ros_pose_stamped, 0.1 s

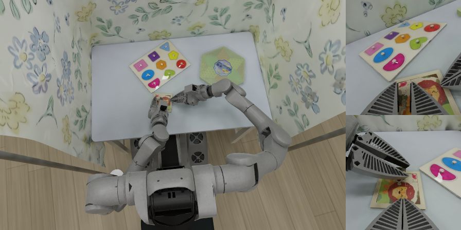R 461 -45 20, 11 78 -61, 99 -13 1, 0. L 469 36 37, 81 0 -59, -21 -93 -29, 22. Camera -11 -11 1272, 29 -2 -96, -10 -99 -1
right_pose: {position: {x: 0.4611, y: -0.0445, z: 0.0201}, orientation: {x: -0.674, y: -0.593, z: -0.335, w: 0.286}}
right_gripper: {position: 0.0000}
left_pose: {position: {x: 0.4695, y: 0.0358, z: 0.0373}, orientation: {x: -0.877, y: 0.165, z: -0.444, w: 0.084}}
left_gripper: {position: 0.0220}

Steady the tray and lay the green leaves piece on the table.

right_pose: {position: {x: 0.4591, y: -0.0455, z: 0.0164}, orientation: {x: -0.677, y: -0.592, z: -0.332, w: 0.286}}
left_pose: {position: {x: 0.4651, y: 0.0588, z: 0.0395}, orientation: {x: -0.881, y: 0.137, z: -0.444, w: 0.084}}
left_gripper: {position: 0.0181}
